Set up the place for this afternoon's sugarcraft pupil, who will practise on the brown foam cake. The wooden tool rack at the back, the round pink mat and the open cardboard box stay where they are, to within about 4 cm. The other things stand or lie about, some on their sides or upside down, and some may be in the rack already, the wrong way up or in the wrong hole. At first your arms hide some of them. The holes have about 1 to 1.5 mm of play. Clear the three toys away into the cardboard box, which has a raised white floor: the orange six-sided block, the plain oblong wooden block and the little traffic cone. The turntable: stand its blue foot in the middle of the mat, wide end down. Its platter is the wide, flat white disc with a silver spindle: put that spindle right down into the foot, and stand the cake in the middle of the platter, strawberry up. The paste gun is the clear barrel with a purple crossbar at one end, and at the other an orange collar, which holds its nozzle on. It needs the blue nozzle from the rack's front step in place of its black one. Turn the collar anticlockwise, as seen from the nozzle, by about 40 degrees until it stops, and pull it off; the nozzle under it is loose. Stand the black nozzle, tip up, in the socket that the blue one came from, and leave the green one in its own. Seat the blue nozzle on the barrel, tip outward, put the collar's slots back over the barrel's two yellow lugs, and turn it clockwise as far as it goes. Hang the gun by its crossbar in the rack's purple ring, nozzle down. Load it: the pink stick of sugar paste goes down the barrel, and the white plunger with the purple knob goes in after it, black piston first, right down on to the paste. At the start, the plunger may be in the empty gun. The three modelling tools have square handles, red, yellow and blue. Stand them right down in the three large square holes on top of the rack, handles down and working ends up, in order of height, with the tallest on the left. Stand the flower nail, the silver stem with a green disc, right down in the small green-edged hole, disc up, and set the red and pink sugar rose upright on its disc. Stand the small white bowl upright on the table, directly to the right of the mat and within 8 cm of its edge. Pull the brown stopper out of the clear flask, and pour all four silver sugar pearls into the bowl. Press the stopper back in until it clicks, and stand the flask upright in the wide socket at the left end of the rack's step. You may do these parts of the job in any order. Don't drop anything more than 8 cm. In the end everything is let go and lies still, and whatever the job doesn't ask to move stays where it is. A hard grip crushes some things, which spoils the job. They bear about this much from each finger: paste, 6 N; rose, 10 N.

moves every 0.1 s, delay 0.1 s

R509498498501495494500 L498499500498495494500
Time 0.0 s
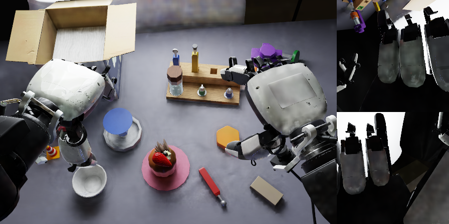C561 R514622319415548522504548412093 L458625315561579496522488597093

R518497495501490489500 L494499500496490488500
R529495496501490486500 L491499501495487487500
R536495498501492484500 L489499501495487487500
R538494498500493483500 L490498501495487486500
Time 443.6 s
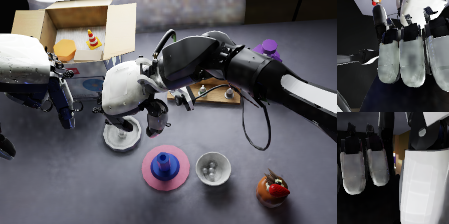C561 R471650325486580442597498474025 L443607304539556427579519558069

R478510508505506500500
R485513507503505499500
R488513506502504499500
R490511505502504500500
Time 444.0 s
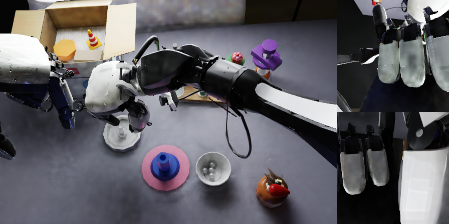C561 R463654329482584449594499466022 L443607304539556427579519558069

R492509503502503500500
R494508503
R495507503501502500500
R495506503501503499500
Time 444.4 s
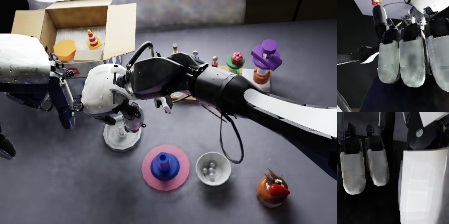C561 R461657331481585452593500462022 L443607304539556427579519558069

R495506502501503499500
R495505502
R497504501
R499502501
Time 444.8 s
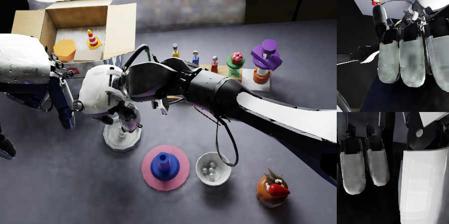C561 R459658332480586453592500460022 L443607304539556427579519558069

hold
hold
hold
R500507500
R500514500
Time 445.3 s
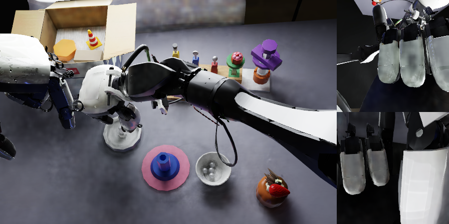C561 R459659332480586453592500460022 L443607304539556427579519558069

R501519499
R502520498
R501514499
R501509500
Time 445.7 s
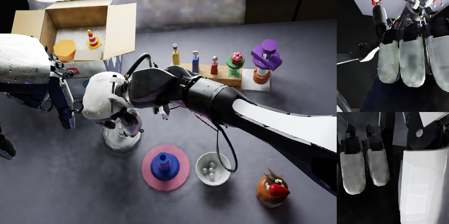C561 R459665332480586453592500460022 L443607304539556427579519558069

R500504500500500500479
R500501500501500500479
R500500500500500500489
R500500501500500500495
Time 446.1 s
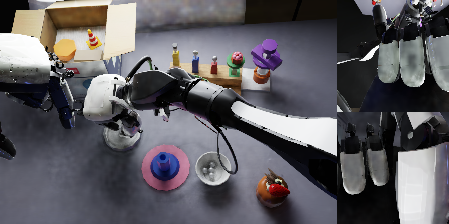C561 R459666332480586453591500460008 L443607304539556427579519558069

R500500500500500500495
R500500500500500500495
R500496499
R499493499
R499486499
R500479501
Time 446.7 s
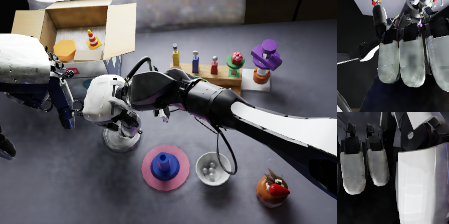C561 R459666332480586453591499459008 L443607304539556427579519558069

R500483502
R500490503
R501497502
hold
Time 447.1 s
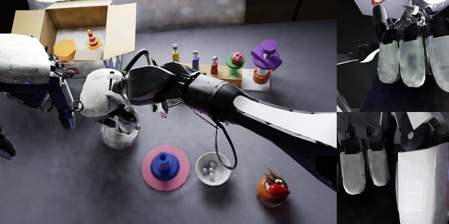C561 R459661332480586453592499460008 L443607304539556427579519558069

hold
R502490492494500506495 L503504497507503500500
R503480484489499511495 L507507494515507500500
R510475485487499512495 L509508491517508499500
R514474489487499512495 L509509490517507499500
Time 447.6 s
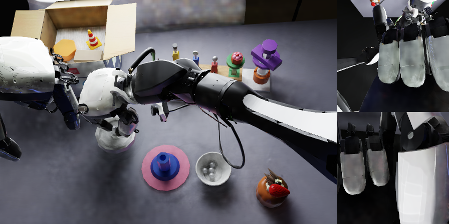C561 R458656327472578444592505460008 L445608303535566433583512555069

R519473493488500512495 L508509492517507499506
R521473494488500512495 L509509492517507499506
R524473496487499512495 L509509493517506499507
R525473497487499512495 L509509492516506499506
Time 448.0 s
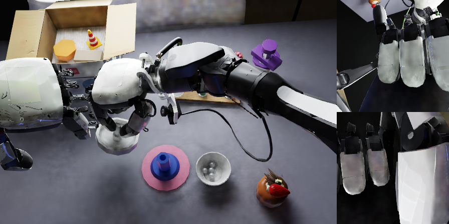C561 R463646322459560431590515459008 L449611301529581449589497546070

R526472498487500512495 L509509493516506499507
R527472500487500512495 L509509494516507499506
R528472500487500512495 L509510494515506499506
R527473500487500513495 L509510494514505499506
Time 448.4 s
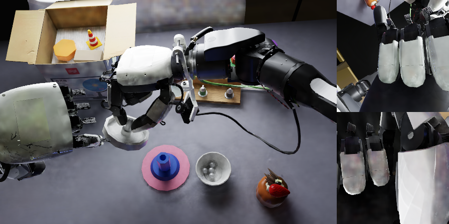C561 R471634320451538421587524457008 L452614300525592469593485532073

R527473499486500513495 L508510494514505499507
R526474498486500512495 L509510494513506498506
R524473496487499512495 L509511493511505498507
R522473495487499512495 L509511494511506499506
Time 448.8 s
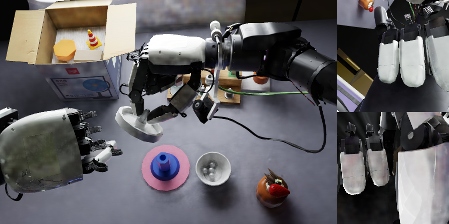C561 R480622318447512416582531452008 L456617300525597493596477517077

R515484497493500507495 L510511494511506499507
R507497499 L510510495512507498506
R502500500 L511510496513507498507
L511509497514507499506
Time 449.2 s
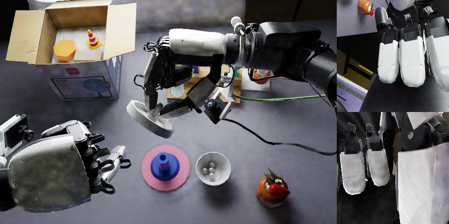C561 R485617317446501416580534450008 L459619300525596513597474502081

L511509499514508499507
L511508499514508499506
L510507501515508498507
L509506503515508499506
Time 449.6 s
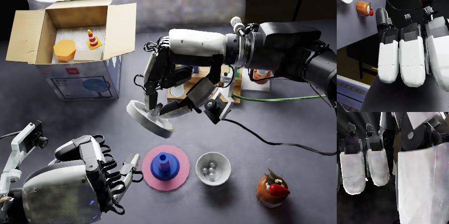C561 R484617317446501416580534449008 L464621299529590532596474485084

L509506504515508499506
L508505505517507499506
L509505504516507499505
L509505504516508500500
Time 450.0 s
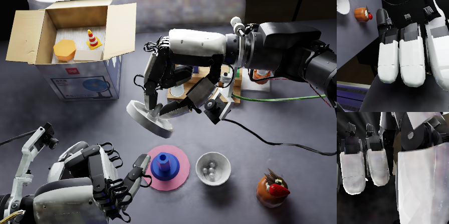C561 R484617317446501416580534450008 L468622301535580549593478470087

L509503506517508500500
L508502507517507500500
L508501508517507499500
L508500508517508500500
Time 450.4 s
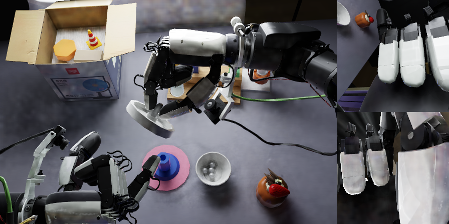C561 R484617317446501416579534449008 L471623303542566563588486455088

L508499508518508500500
L508498509519507500500
L507498509516507500500
L506498508514506500500
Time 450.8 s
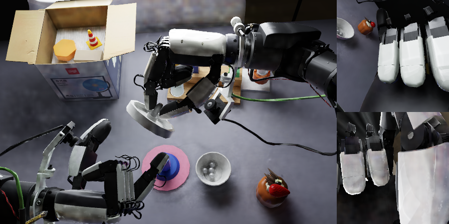C561 R484617317446501416579534449008 L475622305550548572583498444088

L504498507512505500500
L504498506510504500500
L504497506511504500500
L504496506511504500500
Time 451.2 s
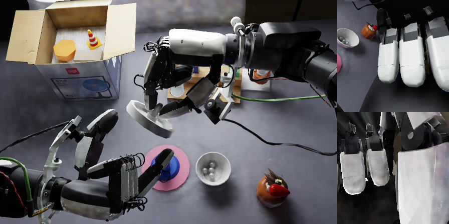C561 R484617317446501416579534450008 L477620307555536575579507439088

L503498505508504500500
L501499504504502500500
L499500502
hold
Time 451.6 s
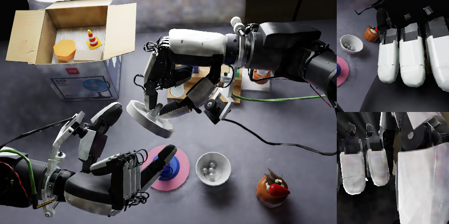C561 R484617317446501416579534450008 L479620309558529576576512436088

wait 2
L503499505
L507499508500501499500
L507499508
L506499508
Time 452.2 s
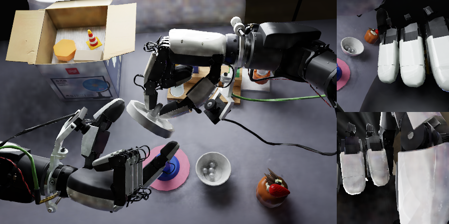C561 R484617317446501416579534450008 L480619310559528575576511436088

L505499507
L505498507501500499500
L504499506
L504500505
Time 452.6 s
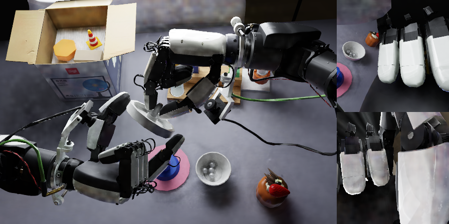C561 R484617317446501416579534450008 L482618313560527575576511436088

L503500504
L503500504
L502500503500500500481
L501500502500500500481
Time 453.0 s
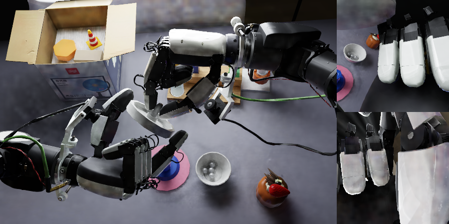C561 R484617317446501416579534450008 L483618314560527575576511435087

L500501500500500500487
L500500500500500500492
L500501500500500500492
L500501500500500500492
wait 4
R500501500500500500520
R500500500500500500520
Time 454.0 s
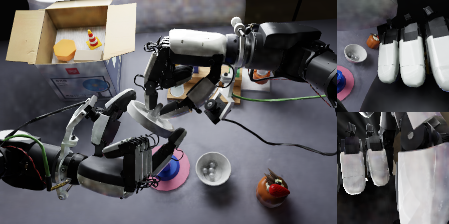C561 R485617317446501416579534449008 L483618314560527575576511435081

R500500500500500501513
R500501500500499500509
R500501500500499500507
R500501500500500500506
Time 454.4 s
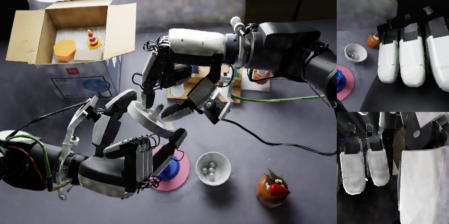C561 R484616317447500415579534450017 L483619314560527575576511436081

R501500501500500500505
R501501500
R504496505
R507492510500501500500
R508493511
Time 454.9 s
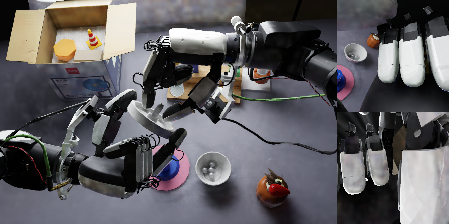C561 R485616318447500415580534450018 L483619314560527575576511436081

R507493509
R506495506
R505496506
R504496506
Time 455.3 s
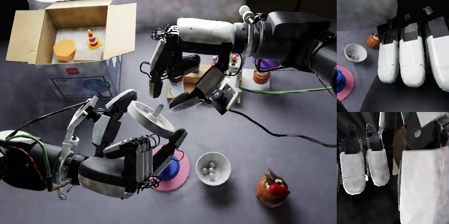C561 R488614321446500416579534449018 L483619314560527575576511436081

R504496506
R502497503
R501498501
hold
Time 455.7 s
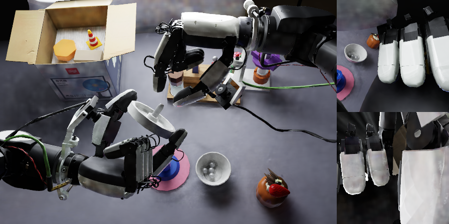C561 R489613322446500416579534449018 L483619314560527575576511435081

hold
R514497498 L500502500495499502490
R529495497 L499505500489497504490
R537493498 L499505500489496504490
R540493499 L500504499489497503490
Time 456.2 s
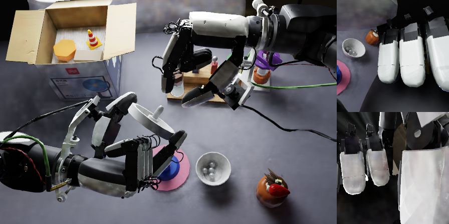C561 R494611321447500415579535450018 L483621315557537573577508436081

R541493498 L501505500488497504490
R539494497 L500504500489497504490
R539494498 L500504499489496504490
R540493498 L500505499488496504490
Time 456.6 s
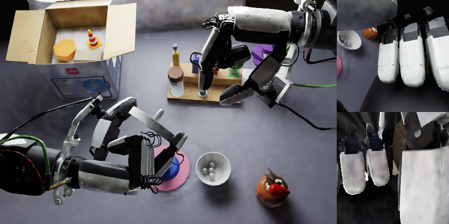C561 R508608320447500415579535450018 L483623315551552568579502439081

R538493498 L501504499489497504490
R525496500 L501504500487497505490
R511499501 L500506500485496506490
R503501501 L500506500484495506490
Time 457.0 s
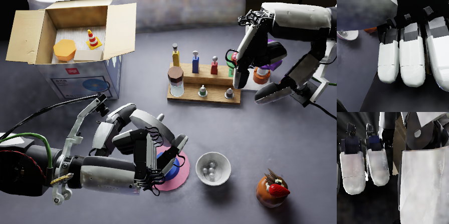C561 R519606318446500416579535450018 L483627314543569558582496443081

L501507500483495506490
L501506501484495506490
L501506501484496506490
L501507501484496506490
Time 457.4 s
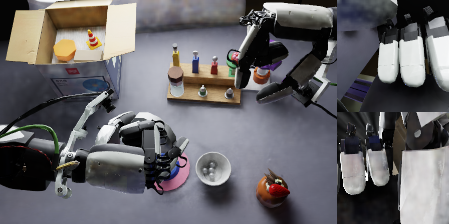C561 R520606318446500416579535450018 L483631314532585541587490451081

L502507502485495506490
L502507502485495506490
L502507502484496506490
L502507502484496505490
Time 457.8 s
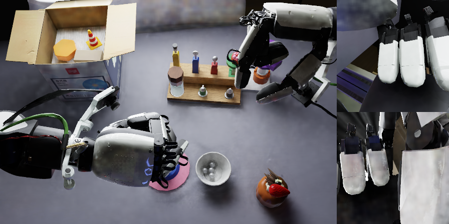C561 R520606319446500416579535450018 L483634314521596519591488460081

L502507504485496506490
L501507504484495506490
L502507504484495506490
L502508504484496506490
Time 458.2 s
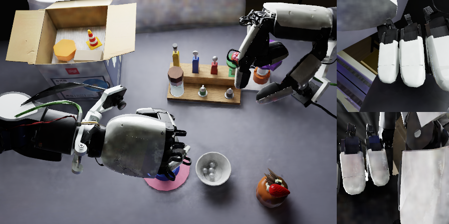C561 R520606319446500416579535450018 L483638313512599495594487468081

L502508505485496506490
L502508505484496506490
L502508504484496506490
L502509504484496506490
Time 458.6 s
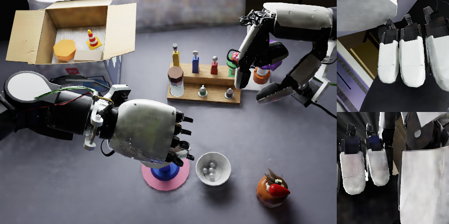C561 R520606319446500416579535450018 L483642313503596471597490478081

L502509504483495506490
L501509504483495506490
L502510504484496506490
L501510504484496506490
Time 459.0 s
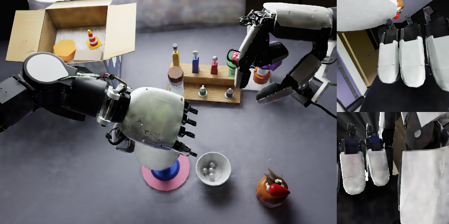C561 R520606319446500416579535450018 L483645313497585448599495486081

L502510503484496505490
L501506504490497503490
L501506503495498502490
L501507501497499501490
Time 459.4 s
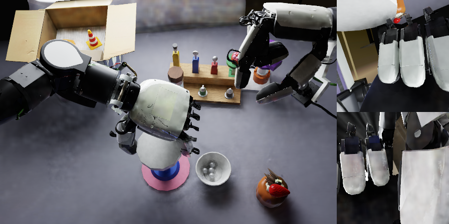C561 R520606319446500416579535450018 L483649314494575434600499491081

L501508501497499501490
L502507501496499501490
L502506500497499500490
L502504500
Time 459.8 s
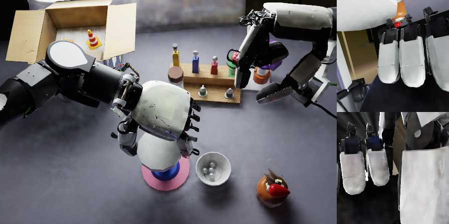C561 R520606319446500416579535450018 L483651314494572431600501492081

L501501500
hold
hold
hold
L501500499
L500500497499500500490
L500500497
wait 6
